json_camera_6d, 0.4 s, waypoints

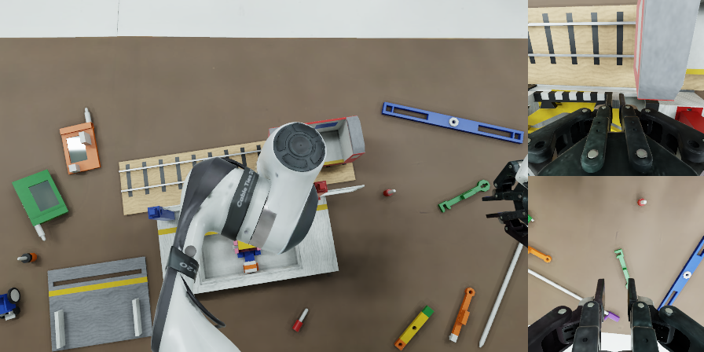R 391 52 618, -2 14 99, -14 -98 14, 24. L 6 26 801, -11 18 98, 98 -13 14, 11. Camera 873, 1 -15 -99
{"right": {"position": [0.391, 0.052, 0.618], "rotation": [-0.989, 0.141, -0.036, -0.144, -0.980, 0.140], "gripper": 0.024}, "left": {"position": [0.006, 0.026, 0.801], "rotation": [-0.155, -0.974, 0.165, 0.981, -0.133, 0.138], "gripper": 0.011}}

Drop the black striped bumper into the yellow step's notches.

{"right": {"position": [0.390, 0.052, 0.618], "rotation": [-0.989, 0.141, -0.037, -0.145, -0.980, 0.140], "gripper": 0.023}, "left": {"position": [0.008, 0.031, 0.800], "rotation": [-0.145, -0.977, 0.156, 0.982, -0.123, 0.144], "gripper": 0.000}}
